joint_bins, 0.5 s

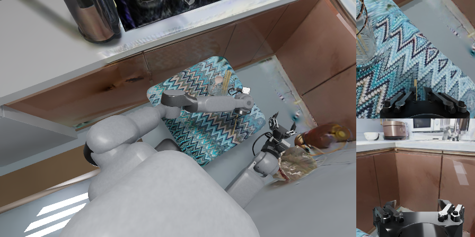R joints -56 82 29 97 5 -27 -7, 657 -198 274, 95 14 -27, 15 -99 0, 88. L joints 11 -89 32 -45 -112 15 -57, 647 -10 41, 37 -5 -93, 44 -87 22, 14. Camera 100 9 1148, 19 19 -96, 71 -71 0

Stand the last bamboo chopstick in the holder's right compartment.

128 128 128 128 128 128 128 255 129 124 131 138 130 127 137 42
